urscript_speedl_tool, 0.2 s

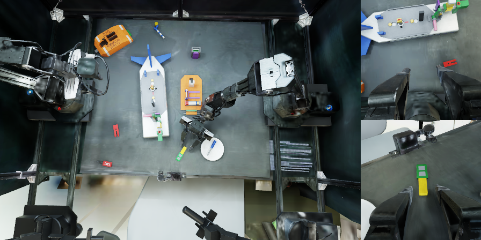R 23 945 59, -49 38 -79, -85 2 53, 33. L -275 706 249, 48 88 -1, -3 0 -100, 38. Camera 963, 0 98 18, 100 0 0

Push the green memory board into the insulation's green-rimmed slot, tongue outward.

speedl(in_tool([-0.007, 0.001, 0.010, 0.00, 0.00, 0.00]), a=5) # right
rq_move(126) # right
speedl(in_tool([0.000, 0.000, 0.000, 0.00, 0.00, 0.00]), a=5) # left
rq_move(102) # left
